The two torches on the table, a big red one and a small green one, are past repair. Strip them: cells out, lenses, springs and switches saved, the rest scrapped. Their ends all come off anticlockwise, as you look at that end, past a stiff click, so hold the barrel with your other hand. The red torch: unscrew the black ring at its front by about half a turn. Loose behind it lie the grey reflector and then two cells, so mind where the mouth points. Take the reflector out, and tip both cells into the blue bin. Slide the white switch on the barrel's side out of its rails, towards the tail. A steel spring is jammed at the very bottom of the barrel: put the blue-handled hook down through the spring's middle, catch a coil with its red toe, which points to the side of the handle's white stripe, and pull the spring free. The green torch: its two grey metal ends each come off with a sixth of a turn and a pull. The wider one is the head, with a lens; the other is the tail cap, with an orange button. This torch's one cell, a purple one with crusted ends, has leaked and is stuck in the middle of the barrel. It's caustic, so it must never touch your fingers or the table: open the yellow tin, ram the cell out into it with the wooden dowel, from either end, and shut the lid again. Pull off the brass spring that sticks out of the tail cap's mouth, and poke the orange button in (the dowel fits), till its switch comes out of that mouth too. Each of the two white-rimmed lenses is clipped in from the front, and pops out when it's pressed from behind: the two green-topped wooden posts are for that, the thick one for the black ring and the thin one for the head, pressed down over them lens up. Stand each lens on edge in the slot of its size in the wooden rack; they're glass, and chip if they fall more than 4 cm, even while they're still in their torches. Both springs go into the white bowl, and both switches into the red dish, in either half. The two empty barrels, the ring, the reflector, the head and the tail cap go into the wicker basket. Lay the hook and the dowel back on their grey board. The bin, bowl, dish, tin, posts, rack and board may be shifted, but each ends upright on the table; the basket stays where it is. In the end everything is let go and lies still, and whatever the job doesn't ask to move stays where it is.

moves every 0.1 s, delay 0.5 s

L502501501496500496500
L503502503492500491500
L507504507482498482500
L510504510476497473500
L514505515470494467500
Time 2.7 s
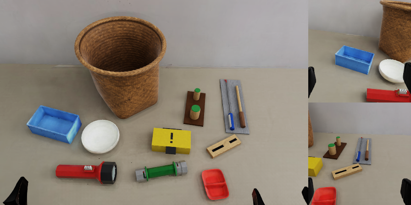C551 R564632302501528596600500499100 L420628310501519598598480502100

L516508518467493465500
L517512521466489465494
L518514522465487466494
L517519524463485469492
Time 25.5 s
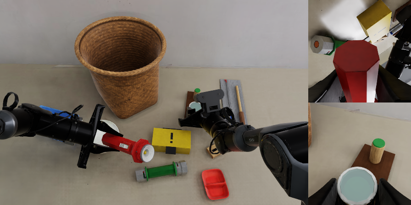C551 R534665382483553583598498521045 L479654342583556502529453583034

hold
hold
R502493499499502502500
R503486498498504504500
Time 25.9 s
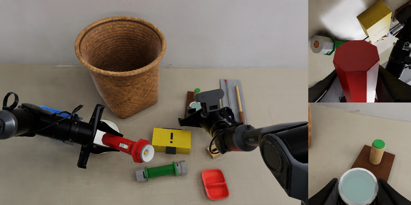C551 R534665383483553583598498521043 L479654342583556502529453583034

R508482496496513513500
R512479494495521521500
R517482491494529530500
R519487489493534535500
R519490489493536539500
R518492488493536541500
R516494487493535542500
R513495487493534542500
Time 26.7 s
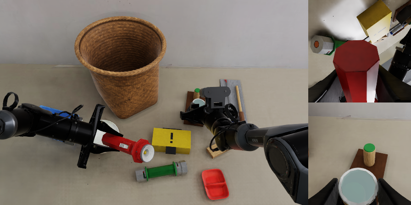C551 R537660382488553584599512506043 L479654342583556502529453583034

R509497486492533543500
R506499486492532544500
R503500485491530545500
R501502484491529545500
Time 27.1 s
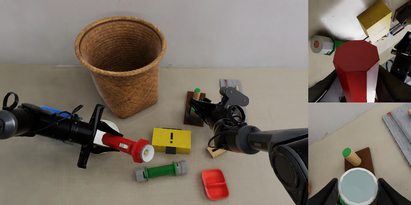C551 R543657380500555583580550467043 L479654342583556502529453583034

R500504482489528546500
R503505481488529546500
R504508477484529545500
R505510474482528543500
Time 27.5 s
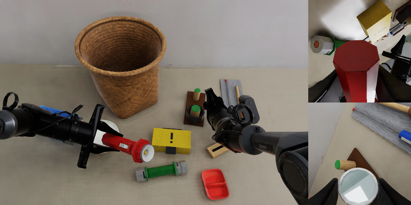C551 R547656376504561579532574441043 L479654342583556502529453583034

R505512468479528541500
R505513464476529541500
R503513461475527538500
R502514459474525535500
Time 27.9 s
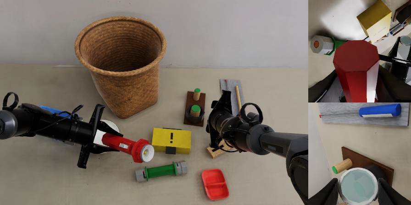C551 R547658372497568573480572433043 L479654342583556502529453583034

R502516466480517526500
R501517473486512518500
R499511484492507511500
R498506491495503506500
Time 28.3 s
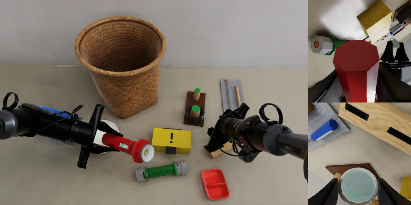C551 R550663362484579560428532439043 L479654342583556502529453583034

R498503494497501504500
R498502494498500503500
R499502494498500503500
R499502494498500502500
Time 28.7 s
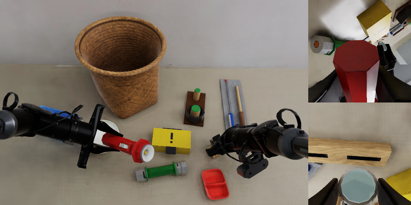C551 R551667353475583549413502451043 L479654342583556502529453583034

R499502496
R499501497
hold
hold
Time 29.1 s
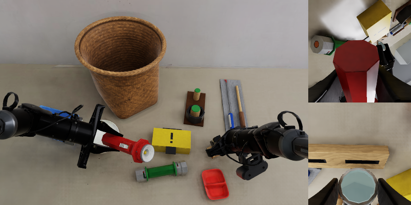C551 R551668352474583549411499454043 L479654342583556502529453583034

hold
hold
hold
R499501501
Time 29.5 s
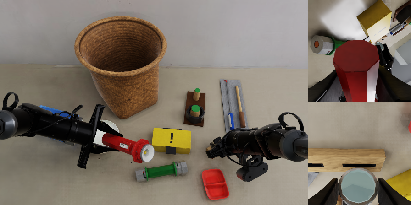C551 R551669351472584547411497454043 L479654342583556502529453583034

R499502501499499500500
R499504501
R499506501
R500508502
R500509502
R500508502
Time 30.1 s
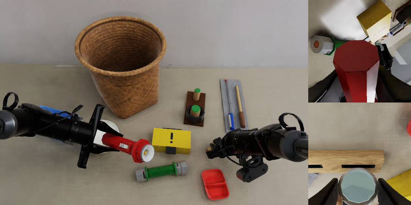C551 R551669351472584547411496454043 L479654342583556502529453583034

R501505501
R502503501
R502502501
R502502501
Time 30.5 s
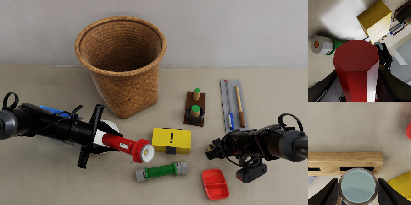C551 R550671351471584546412495453043 L479654342583556502529453583034

R502502501
R502502501
R502502501
hold
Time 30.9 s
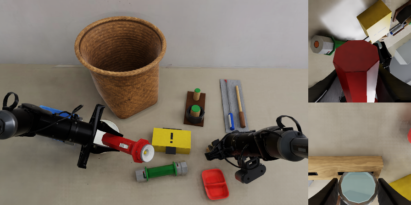C551 R550672351471584546412495453043 L479654342583556502529453583034

hold
hold
hold
R500500500500500500514
hold
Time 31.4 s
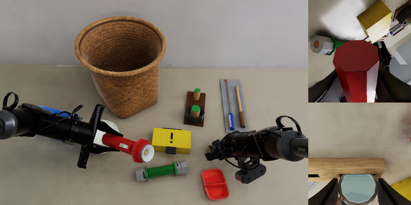C551 R550672351472584546412496453043 L479654342583556502529453583034

hold
R500499501500500500496
R501493499500500500495
R501488498
R497478505503494500500
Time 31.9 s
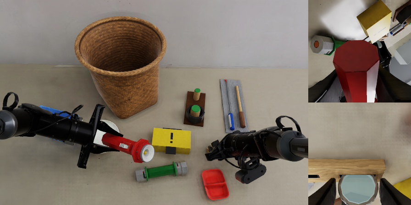C551 R550673351472584546412496453052 L479654342583556502529453583034

R491470513506488501500
R482466526511476499500
R476466535515467496500
R474472534517460491500
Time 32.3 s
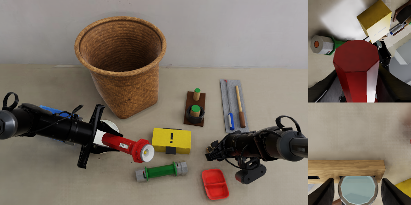C551 R551672351472585545411496454052 L479654342583556502529453583034

R476481528516456486500
R480489520515455482500
R482492516515455479500
R485495512515456477506
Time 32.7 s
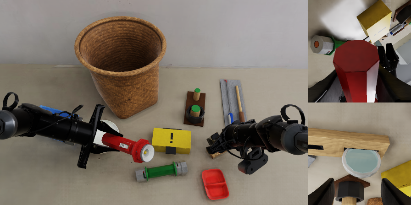C551 R548664357466581547419500441052 L479654342583556502529453583034

R486497510515456476506
R489499509514456475507
R491500509514456474500
R494500509513457473506
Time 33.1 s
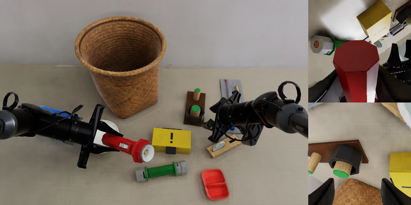C551 R542658368457579544455524414052 L479654342583556502529453583034

R495500509513457472500
R496501510512457472505
R497502510512457472500
R498502511510457472505
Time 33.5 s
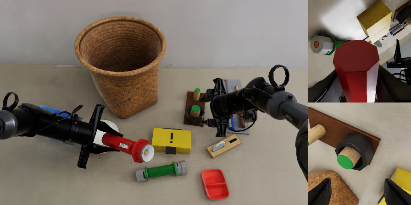C551 R539657374459583538506544410060 L479654342583556502529453583034

R499501511509457471500
R499502511507456471500
R498503510506456471500
R497506508503457473500
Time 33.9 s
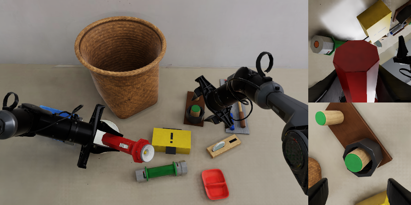C551 R537658377469590532558544432067 L479654342583556502529453583034

R495508506501458475500
R495507503498466481500
R495505501498474486500
R497501499498485492500
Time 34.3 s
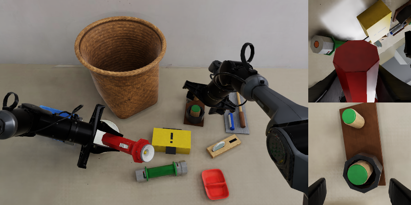C551 R536659381483594528593526472071 L479654342583556502529453583034

R499498500500493495500
R499496500500497497500
R499496500
R498496500
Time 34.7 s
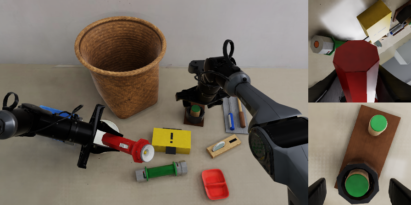C551 R534663383494597523599503514071 L479654342583556502529453583034

R498496500
R499497500
R499498500
hold
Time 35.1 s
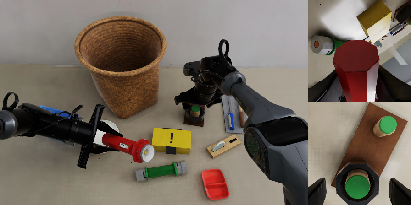C551 R534664383496598521597499522071 L479654342583556502529453583034

hold
hold
hold
hold
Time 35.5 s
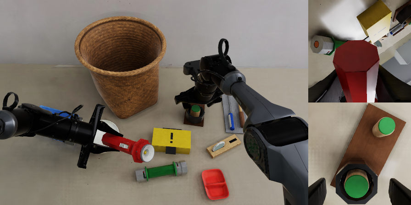C551 R534664383497598521597498523071 L479654342583556502529453583034

hold
hold
R501506499
R501513497
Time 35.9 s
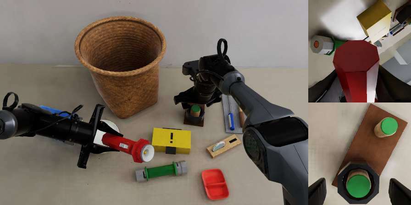C551 R533664383497598521597497524071 L479654342583556502529453583034

R501522497
R501527498
R500524500
R500522501
R500515501
R499509500
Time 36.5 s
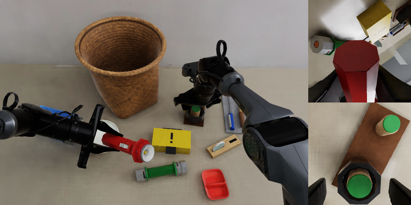C551 R533665382498598521597497524071 L479654342583556502529453583034

R500506500
R499505500
R500504500501500500492
R500504500501500500492
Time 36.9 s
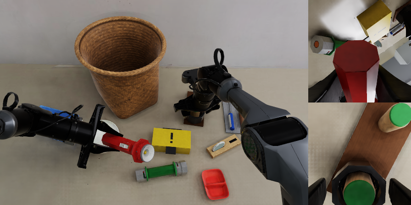C551 R534672382498598521597497524071 L479654342583556502529453583034

R500504499500500500460
R500502500500500500460
R500501500500500500460
R500501500500500500460
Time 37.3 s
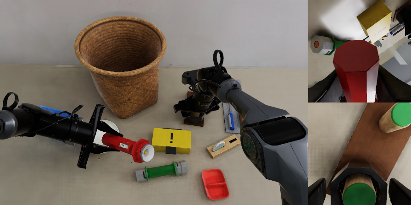C551 R534673382498598521597497524069 L479654342583556502529453583034

R500501500500500500460
hold
R500491499
R500482499
